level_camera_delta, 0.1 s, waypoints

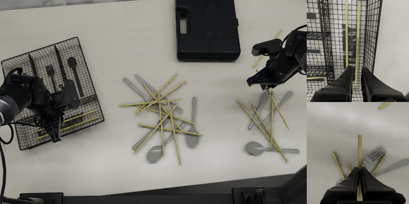R 353 755 356, 0 100 0, 95 0 30, 4. L -260 756 241, 0 100 1, 36 0 -93, 14. Camera 849, 2 93 37, 100 -2 0

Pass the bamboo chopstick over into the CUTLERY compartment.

R500492498500500500496 L500493500500500500501
